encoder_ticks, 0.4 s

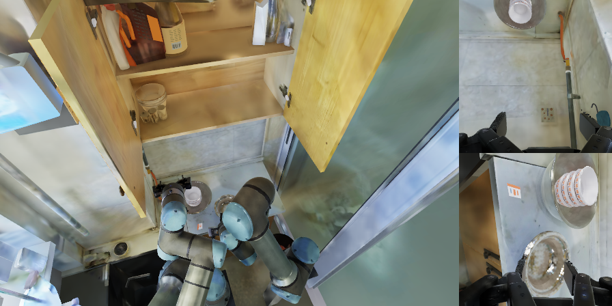R joints 128 -56 148 -214 -117 129, 335 69 193, 65 -6 -75, 75 -11 66, 50. L joints 56 -146 134 -131 -63 -19, 377 267 638, 84 0 -54, 0 100 0, 88. Camera -224 203 1470, 62 -19 -76, -30 -95 0
3505,1414,3727,-390,718,3511,50,2690,390,3569,559,1337,1828,88

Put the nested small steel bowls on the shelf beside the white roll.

3500,1661,3625,-676,651,3422,50,2690,390,3569,559,1337,1828,88
